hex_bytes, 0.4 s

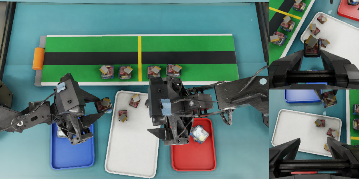R 37 565 95, -63 78 -4, -6 1 100, 57. L -100 592 126, 69 67 28, 39 -1 -92, 36. Camera 685, 0 96 28, 100 0 0

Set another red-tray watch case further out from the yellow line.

5B772B6D062A7A4AC41ED7C05237C268B711961FFF
